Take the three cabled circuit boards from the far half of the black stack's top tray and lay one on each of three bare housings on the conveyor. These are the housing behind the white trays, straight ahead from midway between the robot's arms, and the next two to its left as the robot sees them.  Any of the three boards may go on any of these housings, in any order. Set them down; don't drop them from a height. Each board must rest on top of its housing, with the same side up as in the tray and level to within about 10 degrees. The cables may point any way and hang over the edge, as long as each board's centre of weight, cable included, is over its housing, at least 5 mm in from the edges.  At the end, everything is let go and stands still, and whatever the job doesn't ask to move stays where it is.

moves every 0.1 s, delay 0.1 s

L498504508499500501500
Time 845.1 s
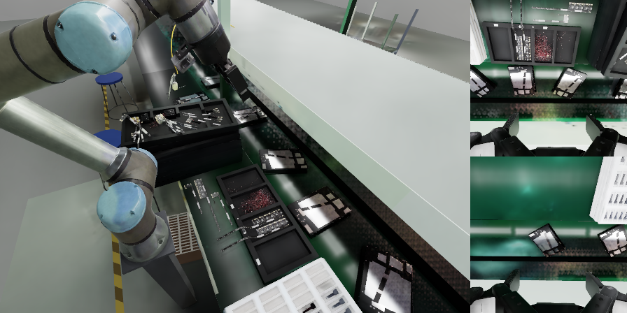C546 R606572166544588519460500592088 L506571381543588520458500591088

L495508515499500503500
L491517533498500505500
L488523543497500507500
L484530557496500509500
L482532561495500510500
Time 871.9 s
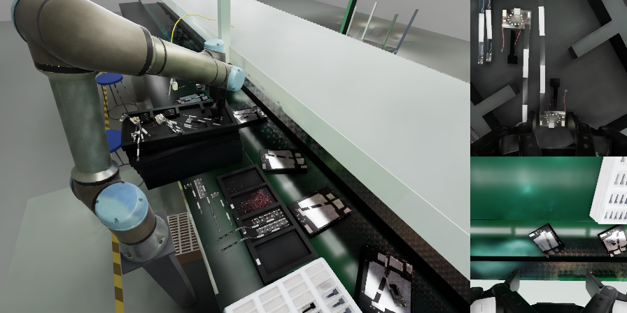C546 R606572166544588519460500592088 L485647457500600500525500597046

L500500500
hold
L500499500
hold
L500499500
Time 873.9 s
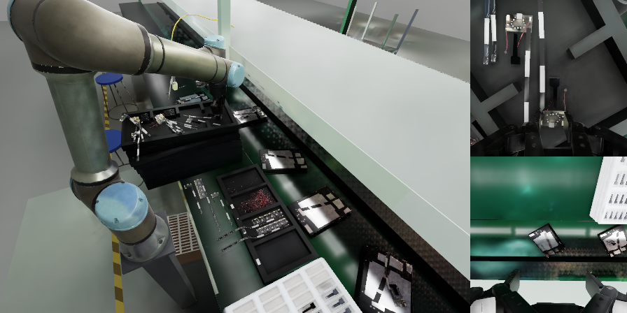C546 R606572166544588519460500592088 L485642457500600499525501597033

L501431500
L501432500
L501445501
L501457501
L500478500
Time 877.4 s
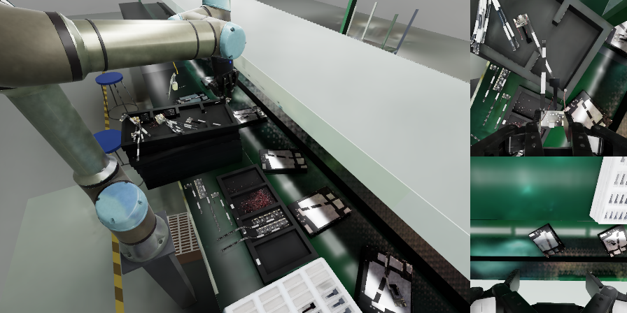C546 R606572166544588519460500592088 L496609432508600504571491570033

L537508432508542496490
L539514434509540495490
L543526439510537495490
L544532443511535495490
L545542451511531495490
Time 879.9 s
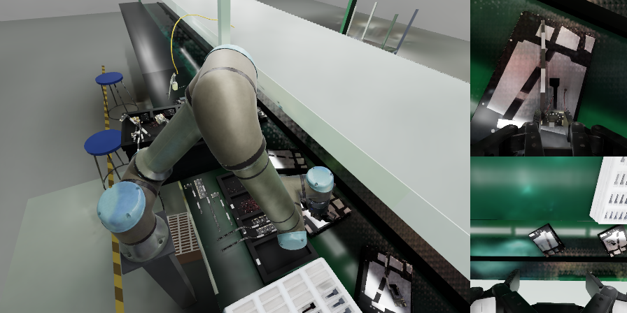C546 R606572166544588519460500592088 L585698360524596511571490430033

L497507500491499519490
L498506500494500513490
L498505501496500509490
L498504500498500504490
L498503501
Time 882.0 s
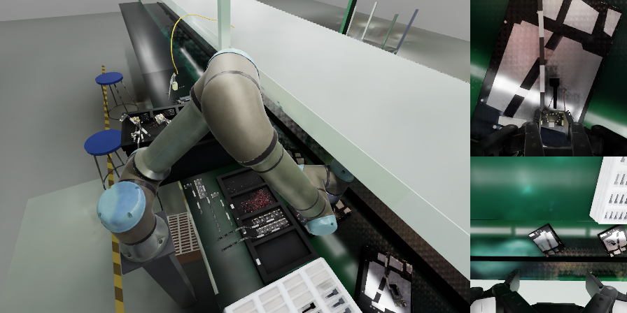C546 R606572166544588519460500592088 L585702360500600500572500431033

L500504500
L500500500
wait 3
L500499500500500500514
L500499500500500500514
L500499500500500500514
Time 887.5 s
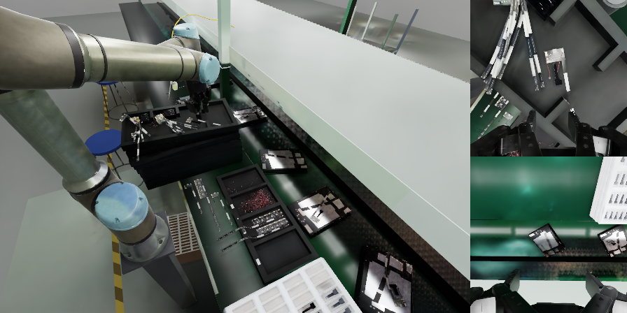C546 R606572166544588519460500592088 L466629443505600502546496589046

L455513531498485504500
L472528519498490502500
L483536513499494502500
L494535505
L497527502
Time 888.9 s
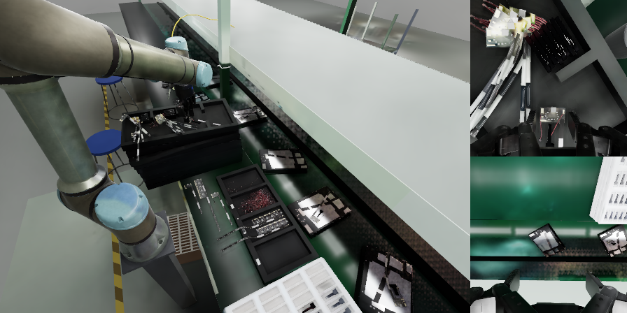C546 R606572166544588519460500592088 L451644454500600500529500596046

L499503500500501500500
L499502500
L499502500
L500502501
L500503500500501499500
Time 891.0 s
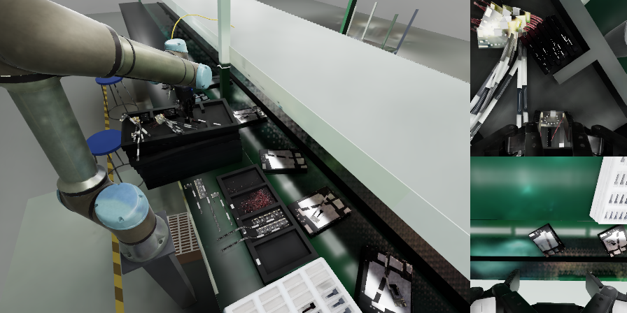C546 R606572166544588519460500592088 L450646454501600500530500595033

L500500499500500500468
hold
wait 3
L500490499
L500479499
L500455501
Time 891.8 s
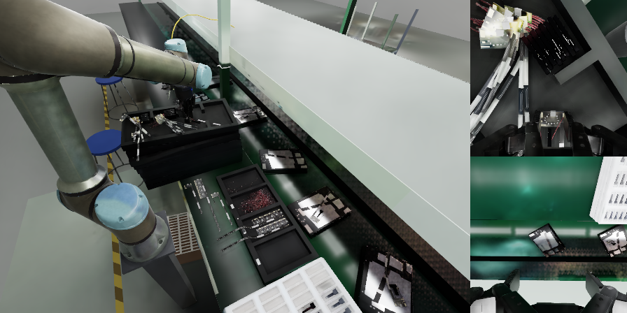C546 R606572166544588519460500592088 L450644454501600500530500595033

L500440501
L500430501
L500432500
L500445501
L500457500
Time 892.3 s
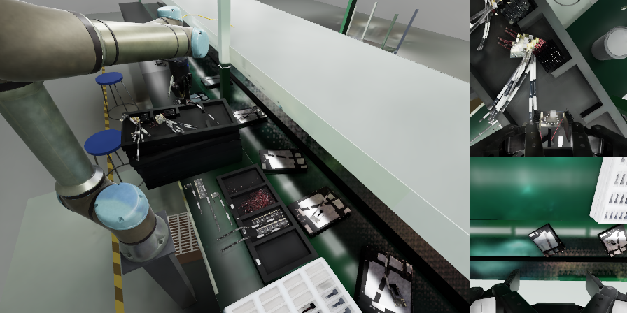C546 R606572166544588519460500592088 L450619454501600499530500595033

L500478500
L500489500
hold
hold
hold
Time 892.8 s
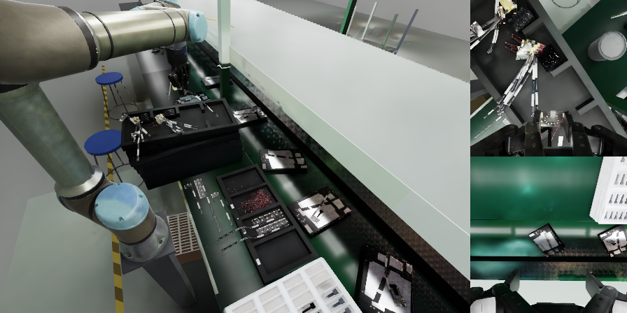C546 R606572166544588519460500592088 L450611454501600500530500595033

hold
hold
hold
hold
hold
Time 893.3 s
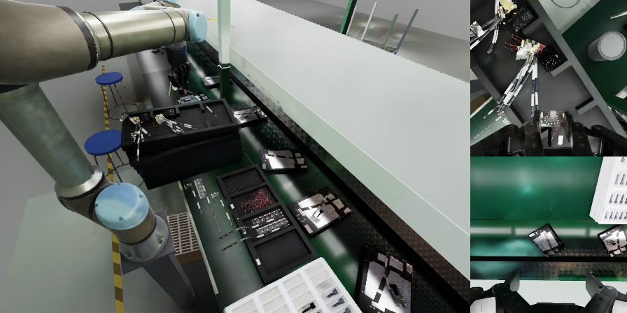C546 R606572166544588519460500592088 L450610454501600500530500595033

hold
hold
hold
hold
hold
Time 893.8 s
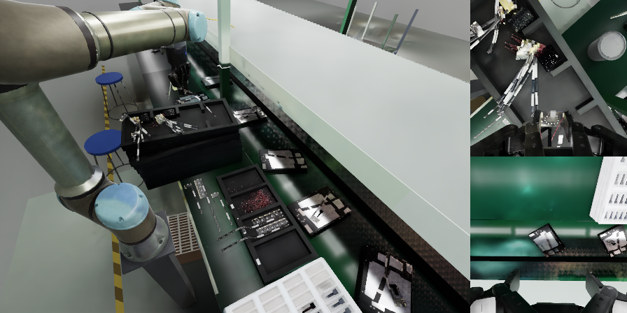C546 R606572166544588519460500592088 L450610454501600500530500595033

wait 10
L509499495501497499490
L518499490501494498490
L538498479502488495490
L551498472502484493490
L565500464502480490490
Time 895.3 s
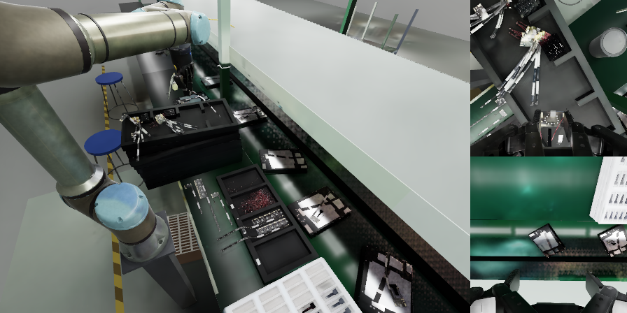C546 R606572166544588519460500592088 L458610450504600502521497598033

L569503462502479490490
L572511463502481489490
L572517466502482490490
L570529470501485490490
L569535473501487490490
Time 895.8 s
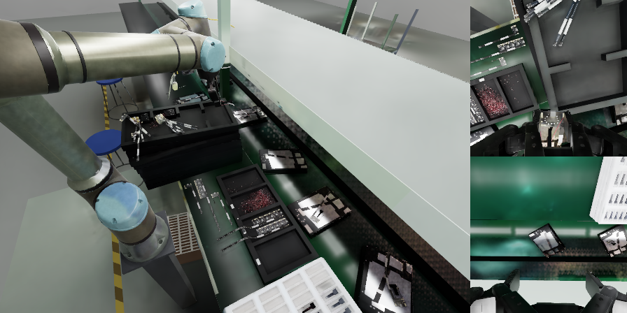C546 R606572166544588519460500592088 L489613434519598509490493599033

L564546478502491491490
L562551481502492492490
L558557484502494494490
L557558486502495494490
L555560487502496494490
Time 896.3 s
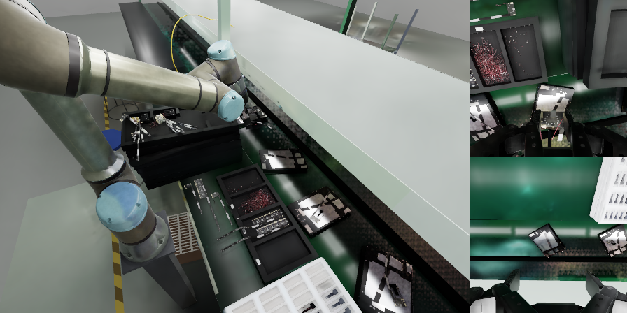C546 R606572166544588519460500592088 L518634426530594516475492597033

L555560486502496493490
L554562489502496494490
L552563491502496494490
L544568504501497496490
L537570513500498497490
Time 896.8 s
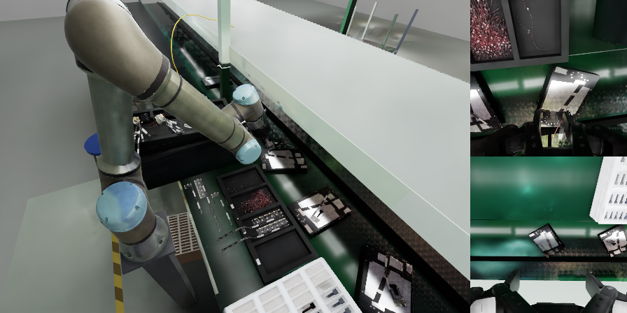C546 R606572166544588519460500592088 L542661421538590521468491594033

L523570529
L513568536499499501490
L505559539498499503490
L503552534498499504490
L500537523496500508490
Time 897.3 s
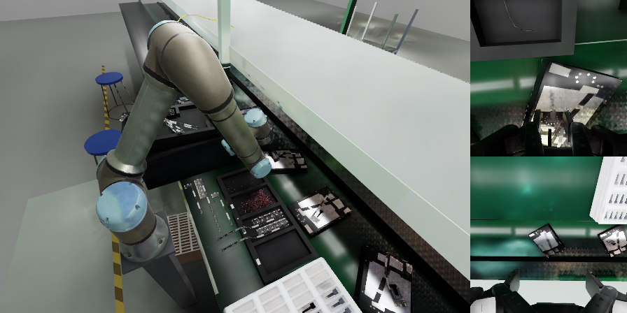C546 R606572166544588519460500592088 L551689434538590521466492594033

L499529514493500512490
L499517505490500517490
L498513501488499521490
L498508498489499520490
L499507498490499518490
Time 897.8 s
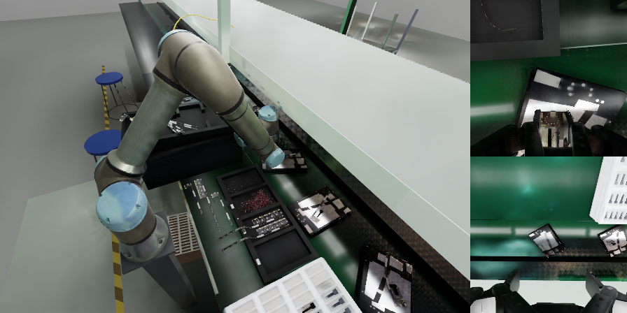C546 R606572166544588519460500592088 L551699440516598510467496594033

L498507498493500512490
L499505498494500509490
L499504498497500505490
L500503499
L499502499
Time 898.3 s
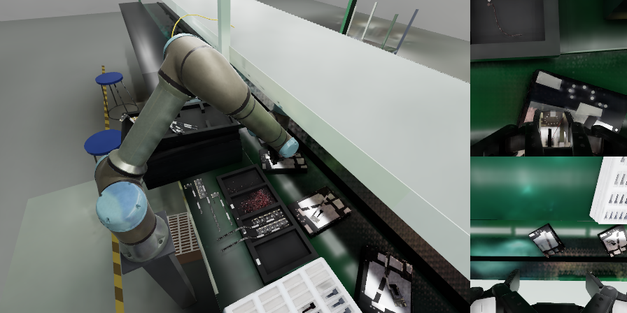C546 R606572166544588519460500592088 L551700439500600500467500594033

L499502499
L499502498
L499502499
hold
hold
hold
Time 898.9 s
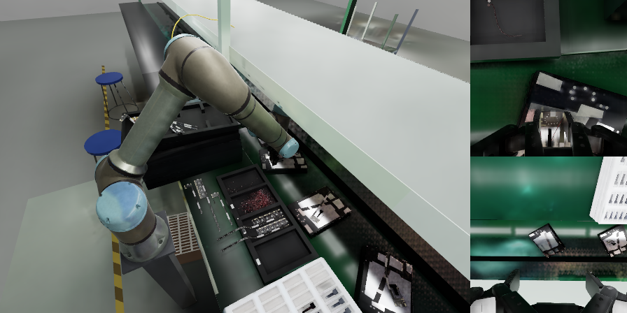C546 R606572166544588519460500592088 L551701439500600500467500594033

hold
L500501500
L500502500
L500502500
L500502500
L500503500
L500503500
L500503500
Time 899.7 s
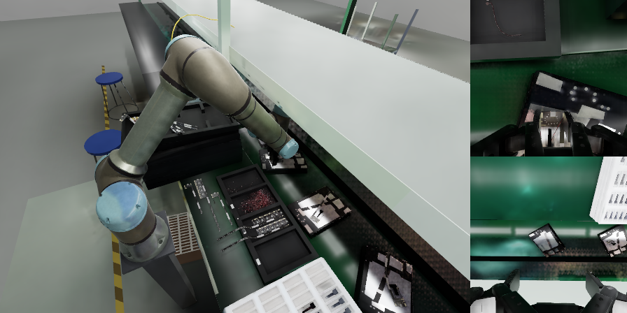C546 R606572166544588519460500592088 L551702439500600500467500594033

L500503500
L500503500
L500503500
L500500500
hold
L499499500
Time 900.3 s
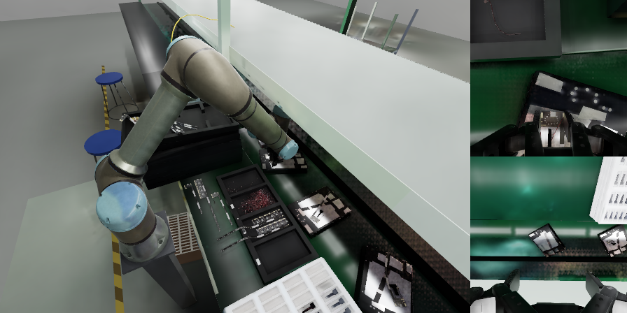C546 R606572166544588519460500592088 L551703439500600500467500594033

L500498500
hold
L500498500500500500514
L500499500500500500514
L500498500500500500514
L500499500500500500509
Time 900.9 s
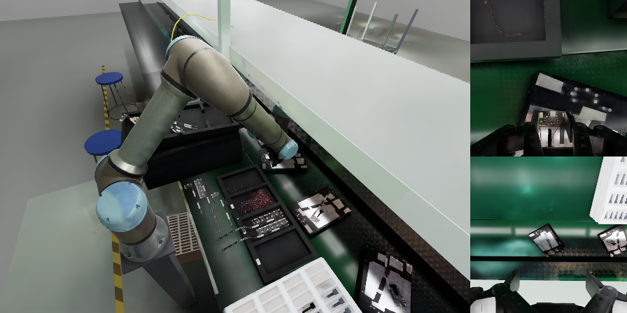C546 R606572166544588519460500592088 L551703439500600500467500594042

hold
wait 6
L500494500
L500488500
L500489500
L500494500
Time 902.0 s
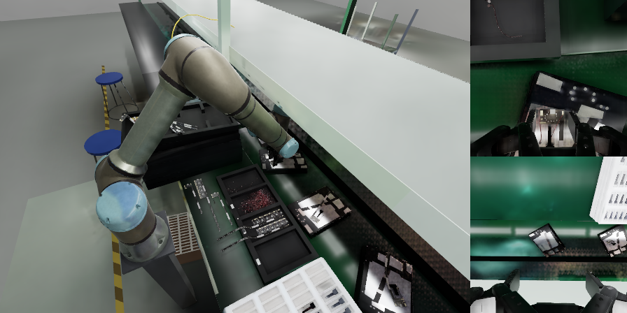C546 R606572166544588519460500592088 L551700439500600500467500594047

hold
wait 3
L500499500502500497500
L500499500504500494500
L500497500507500487500
L500496500510500483500
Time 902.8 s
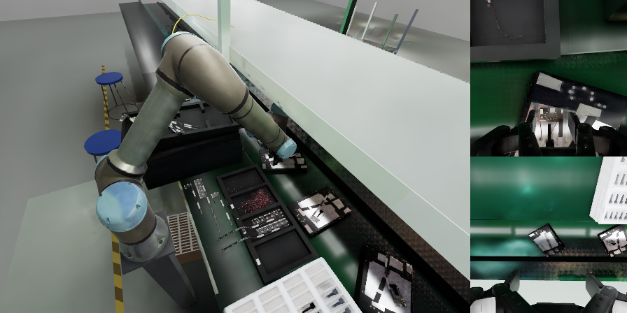C546 R606572166544588519460500592088 L551699439505600503467498594047

L499494500512501479500
L498494500513501478500
L498492499511501480500
L497492498509500483500
L495483493505500491500
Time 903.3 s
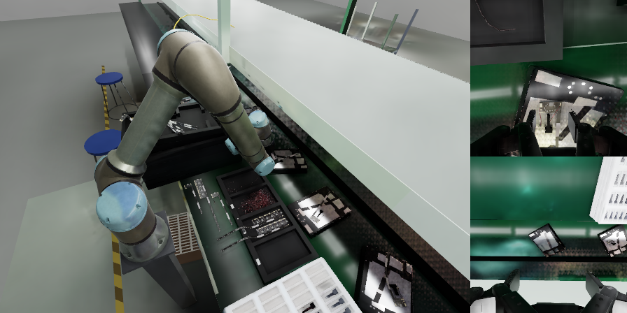C546 R606572166544588519460500592088 L551696439535591520467492594047

L492475488503500496500
L492464483500500501500
L491462482499500503500
L493469485499500503500
L495477489499500502500
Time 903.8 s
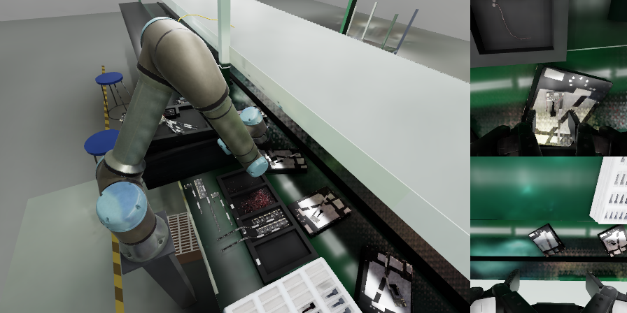C546 R606572166544588519460500592088 L547683433538590522466491594047

L498490495
L500495498
hold
hold
hold
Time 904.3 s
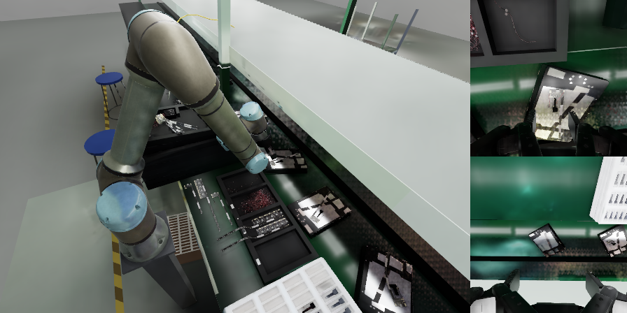C546 R606572166544588519460500592088 L546679431537590522466491594047

hold
hold
hold
hold
hold
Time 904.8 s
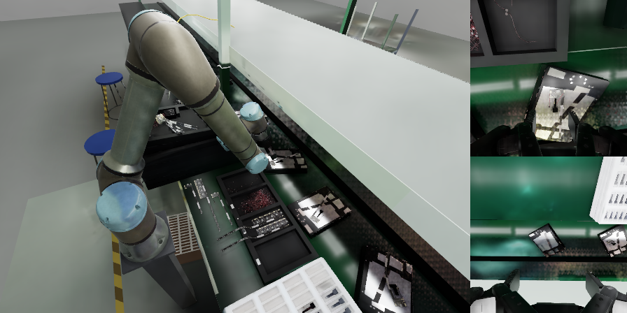C546 R606572166544588519460500592088 L546679431537590522466491594047

hold
hold
hold
hold
hold
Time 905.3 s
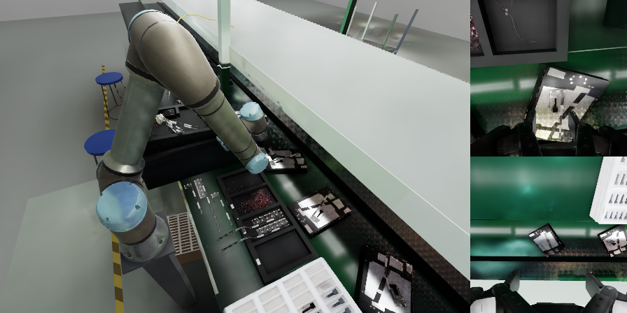C546 R606572166544588519460500592088 L546679431537590522466491594047

done
